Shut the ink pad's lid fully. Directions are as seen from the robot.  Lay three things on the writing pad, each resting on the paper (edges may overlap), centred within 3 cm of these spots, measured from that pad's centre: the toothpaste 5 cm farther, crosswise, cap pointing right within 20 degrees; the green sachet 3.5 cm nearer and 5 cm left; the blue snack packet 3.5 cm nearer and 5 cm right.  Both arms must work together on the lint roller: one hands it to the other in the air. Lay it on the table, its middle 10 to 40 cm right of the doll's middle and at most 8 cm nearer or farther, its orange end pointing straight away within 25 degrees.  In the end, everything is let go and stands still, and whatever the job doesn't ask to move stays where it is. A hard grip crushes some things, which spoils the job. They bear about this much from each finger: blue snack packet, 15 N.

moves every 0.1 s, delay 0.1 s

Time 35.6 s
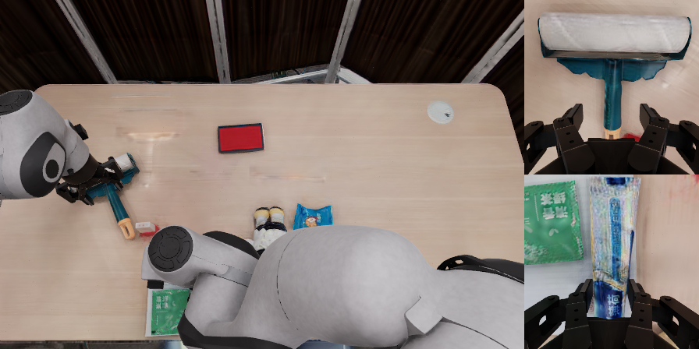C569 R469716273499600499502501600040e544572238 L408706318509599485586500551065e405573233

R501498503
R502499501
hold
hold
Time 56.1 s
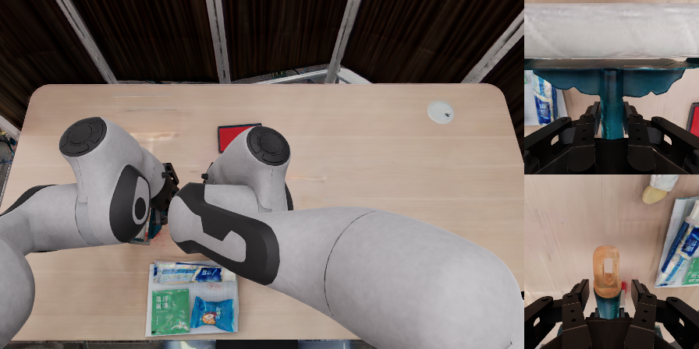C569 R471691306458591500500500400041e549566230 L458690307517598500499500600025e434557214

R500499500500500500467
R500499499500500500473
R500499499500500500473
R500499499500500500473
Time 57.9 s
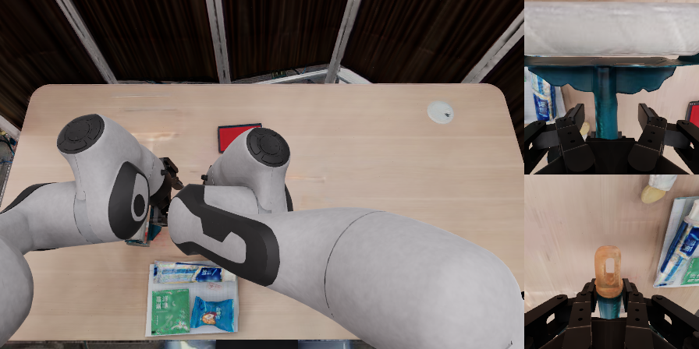C569 R471691306458591500500500400027e549566230 L458689308519598500498500600061e435557213

R506495501500497499490 L469445494
R511492501501494498490 L454443493501501503500
R532492498502482496490 L439454491501500504500
R552492496503471493490 L432467490
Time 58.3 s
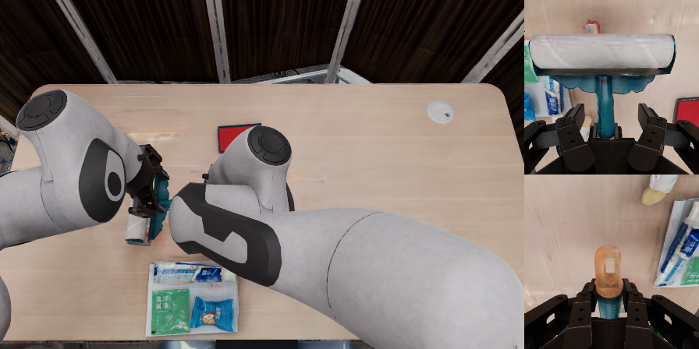C569 R472690306458591500502501400027e550565229 L450675309519598500499501600061e439555206

R572494494504460492490 L444481491
R584497492504455491490 L458490492
R589499490502451492490 L479495493
R589500488501449493490 L492497494
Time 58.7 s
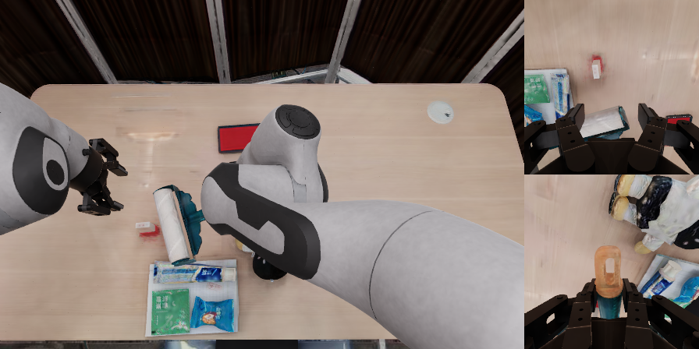C569 R492689305467594490538503408027e555563226 L432669308518598501497499600061e440554202

R586500488499448496490 L500498495
R584499489497448498490 L502498495
R582499491495449500490 L501498495
R580500493493450501490 L501498495
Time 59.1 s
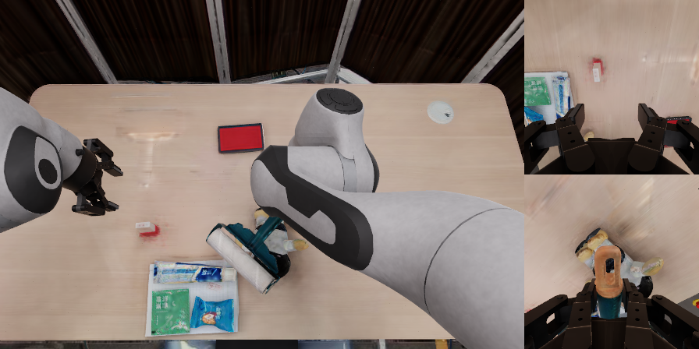C569 R519689302482595476579499438027e559561223 L431668308518598501497500600061e440554202

R573507495492454503490 L501498496
R565516496491458504490 L501498496
R548529498491466505490 L500498497
R535540499491473505490 L499499497
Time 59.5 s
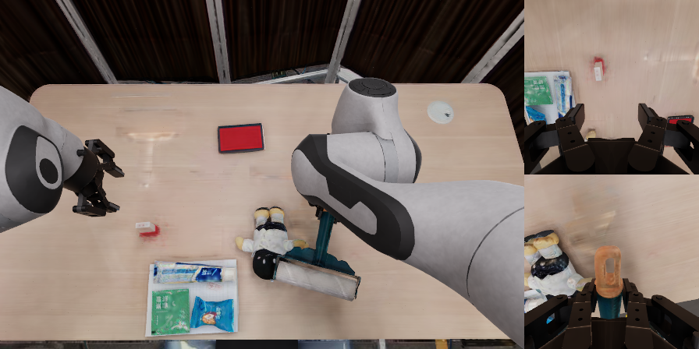C569 R543689299495594466597497478027e563562224 L432668307518598500498500600061e440554201

R520547502492481505490 L498500498
R512549503493486504490 L498501498
R505546506495491504490 L498502498
R502544507497493503490 L498503498
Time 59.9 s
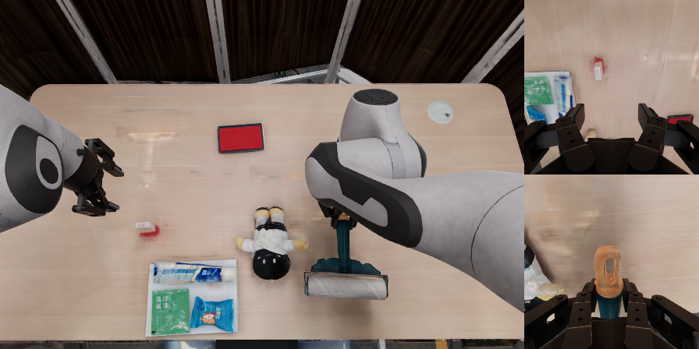C569 R551699297500592460600498495027e567566230 L432667307518598500499500600061e441554201

R500541507498495503490 L498502498
R499539507498496502490 L498502499
R499538507498496502490
R499537507498496501490
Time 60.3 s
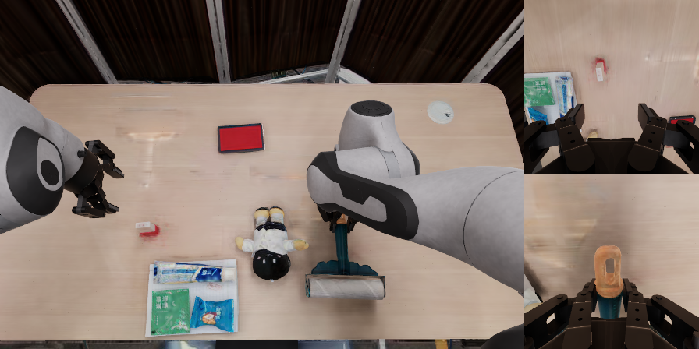C569 R551709298499591459600499497027e570570236 L431668306517599500499501600061e441554201

R499533506498497501490
R498528506498497501490
R499521506
R499516506
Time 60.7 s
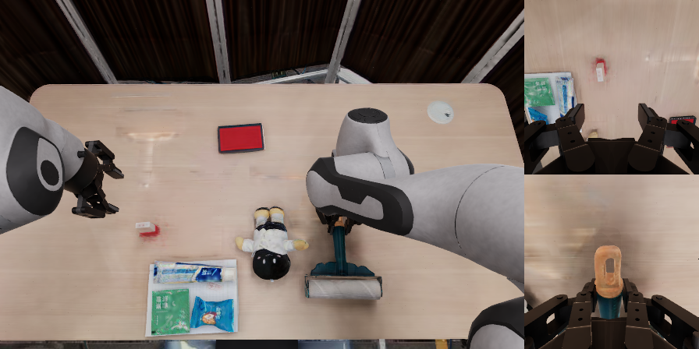C569 R551715298499591458600500498027e571574240 L431668306517599500499501600061e441554201

R499513506
R499512505
R499512505
R499511504
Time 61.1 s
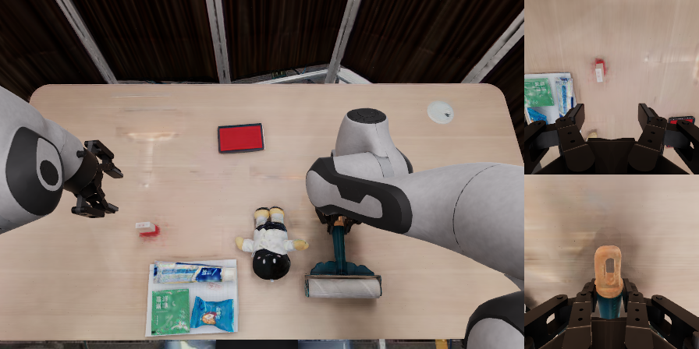C569 R551716298499591458600500499027e571575241 L431668306517599500499500600061e441554201

R499509503
R500505502
hold
R501498500
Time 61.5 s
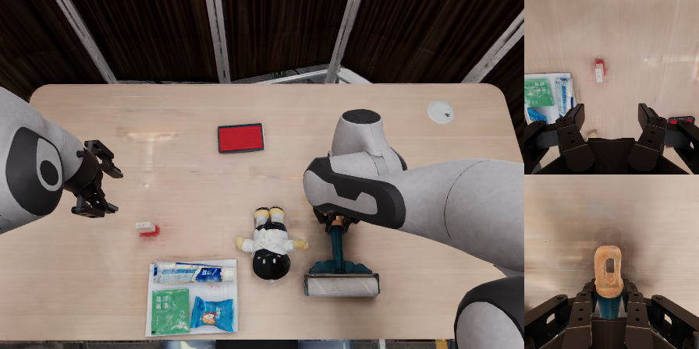C569 R551719299499590457600500500027e571577244 L431668306517599500499500600061e441554201

R501496499
R501496498
R501496497
R501496497
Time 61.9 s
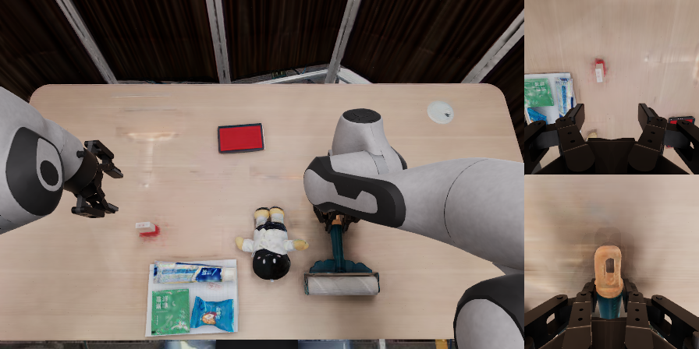C569 R551720300499590457600501500027e571578244 L431668306517599500499500600061e441554201

R501496497
R501496497
R501496497
R501496497
R501496498
R500497498
R500498498
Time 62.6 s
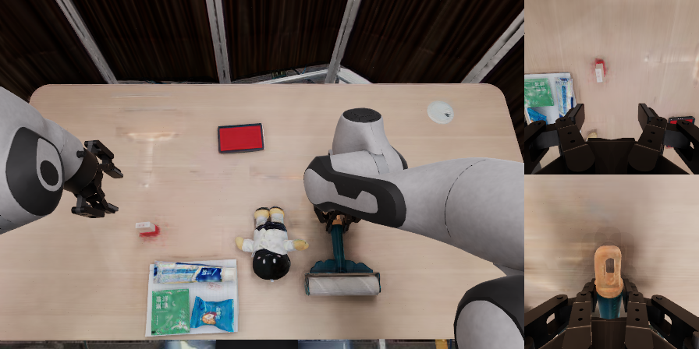C569 R551719300500590457600500500027e571577244 L431668306517599500499500600061e441554201

R499499497
R499500497
R499501498
hold
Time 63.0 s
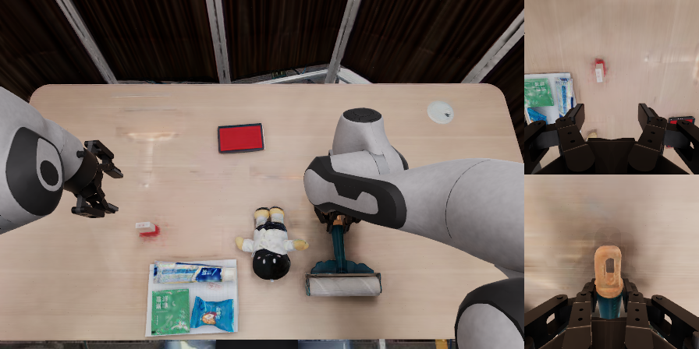C569 R551718299500590457600500500027e571577244 L431668306517599500499500600061e441554201

hold
hold
hold
R499500501501501501533
R499500501501501501533
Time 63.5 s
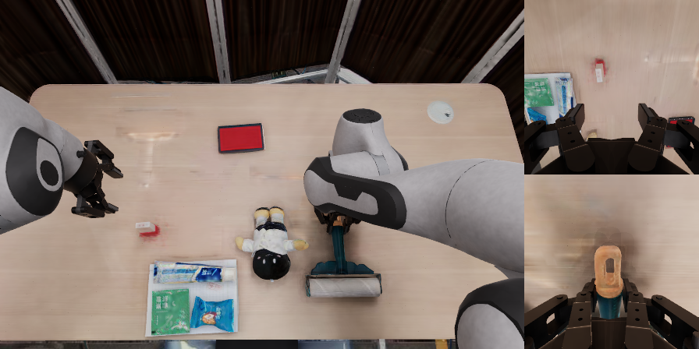C569 R551719299500590457600500500027e571577244 L431668306517599500499500600061e441554201

R499500501501501500533
R498500501501501500523
R498497502500500500511
R498494504
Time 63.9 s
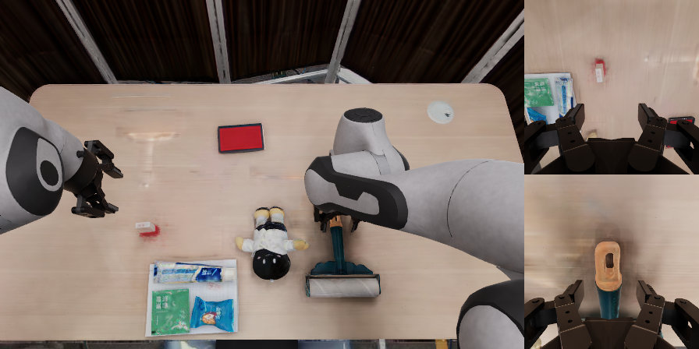C569 R551718299500590457600500500060e571576243 L431668306517599500499500600061e441554201

R498482508
R499470512
R499456514
R499446515
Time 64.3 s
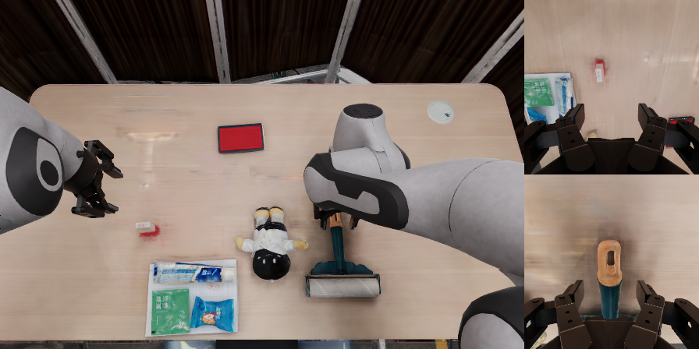C569 R551714301501591458600500501060e570575241 L431668306517599500499500600061e441554201

R499440513
R499439511
R499450508
R498463505
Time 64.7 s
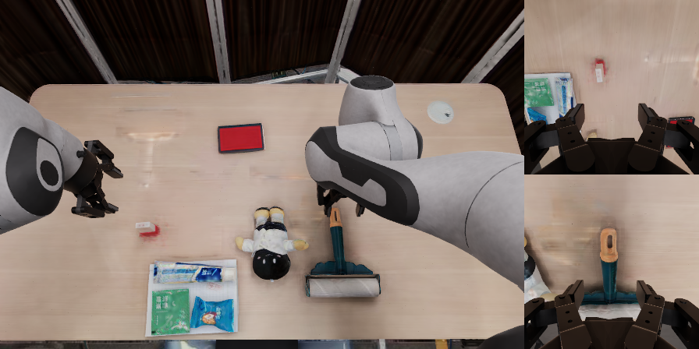C569 R551697304501591459600499501060e568569235 L431668306517599500499500600061e441554201

R498480503
R498492502498501502500
R497498502498501502500
R497500501498501502500
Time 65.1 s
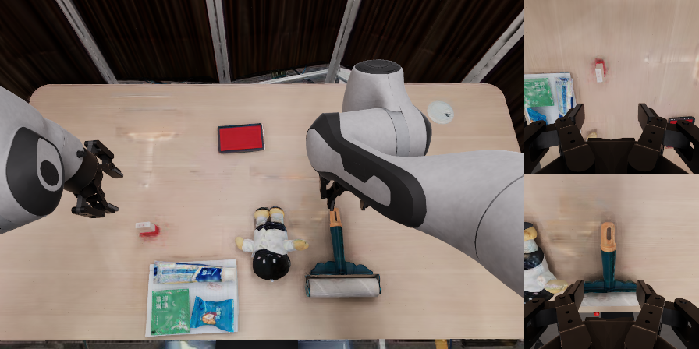C569 R552690305502591459600498501060e567566231 L431668306517599500499500600061e441554201

R497500501498501502500
R497500501498501502500
R498500502498501502500
R499500503
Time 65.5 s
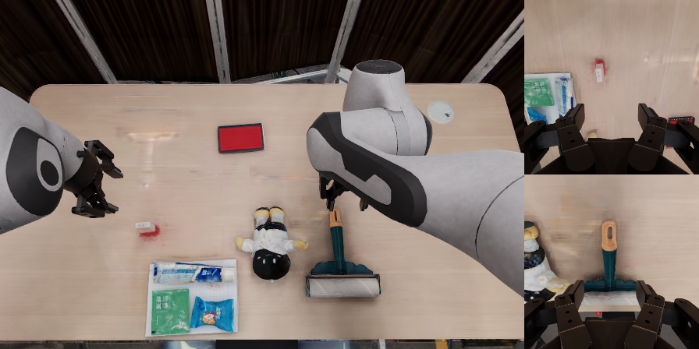C569 R551690305501591459600499500060e567566231 L431668306517599500499500600061e441554201

R499501504
R499502503
R499504503
R499504502
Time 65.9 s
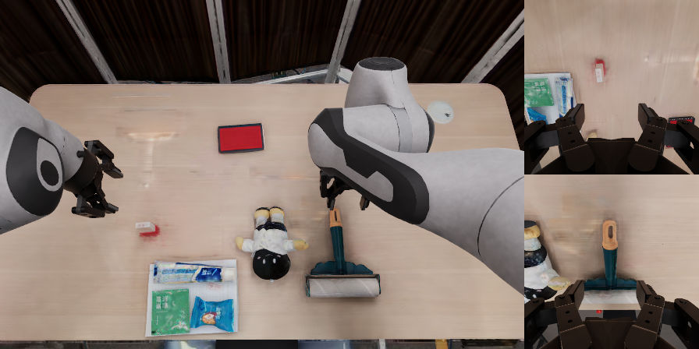C569 R551689305500591458600500500060e567567231 L431668306517599500499500600061e441554201

R499504501
R500502501
hold
hold
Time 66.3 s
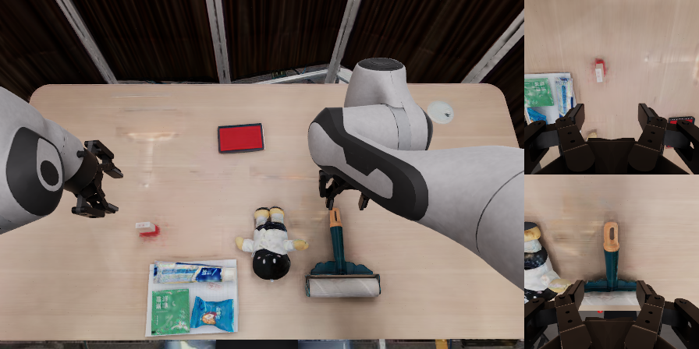C569 R551690306499591457600501500060e567567233 L431668306517599500499500600061e441554201

hold
hold
hold
hold
